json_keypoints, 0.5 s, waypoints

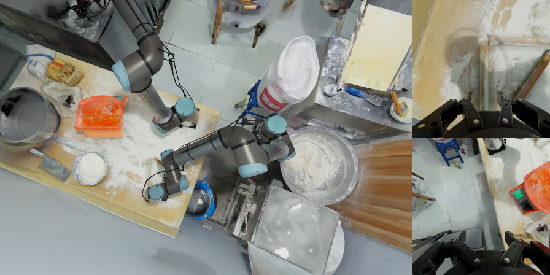R -326 -801 439, 0 0 -100, 92 -39 0, 88. L 495 -291 54, 0 0 -100, -98 -20 0, 57. Camera 350 -71 1379, -16 -3 -99, -20 98 0
{"right": {"points": [-325.8, -801.1, 559.1, -375.2, -779.5, 439.1, -276.3, -821.7, 439.0]}, "left": {"points": [494.7, -290.3, 173.7, 457.2, -298.3, 53.7, 532.3, -283.4, 53.7]}}

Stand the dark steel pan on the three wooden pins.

{"right": {"points": [-326.0, -801.0, 559.0, -375.4, -779.4, 439.1, -276.5, -821.6, 438.9]}, "left": {"points": [529.7, -94.6, 217.1, 493.6, -95.5, 96.4, 569.0, -110.0, 98.4]}}
